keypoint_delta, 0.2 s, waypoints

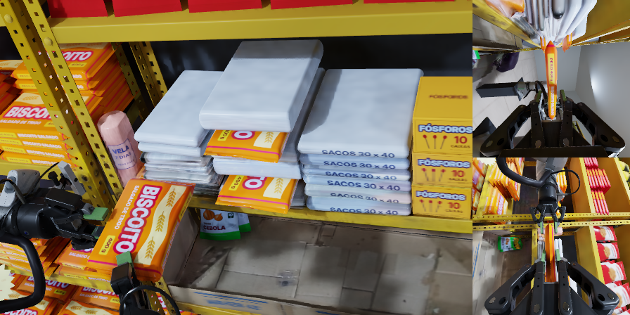R -325 685 625, -27 -5 96, -1 -100 -5, 25. L -379 684 729, 95 0 -31, -1 -100 -2, 46. Camera 1056, -13 62 77, 98 21 0

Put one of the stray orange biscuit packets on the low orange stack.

R498500500503477500503525503 L514500491500540503500460501
